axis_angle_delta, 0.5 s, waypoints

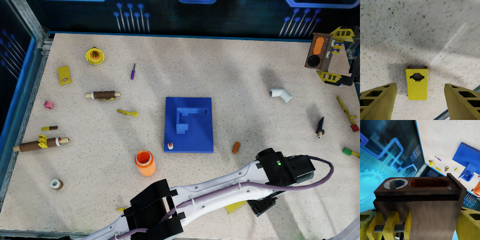R 468 -303 295, 46 80 -39, -78 15 -61, 76. L 181 -153 53, 2 -1 -100, -83 -56 -1, 57. Camera 34 34 826, 43 1 -90, 4 -100 1

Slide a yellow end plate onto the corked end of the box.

right position: -4.2 2.9 -4.4; rotation: 0.68 0.71 -0.20 10.5; gripper: 3.5
left position: -0.3 0.5 0.6; rotation: 0.88 0.46 0.10 0.8; gripper: 5.7
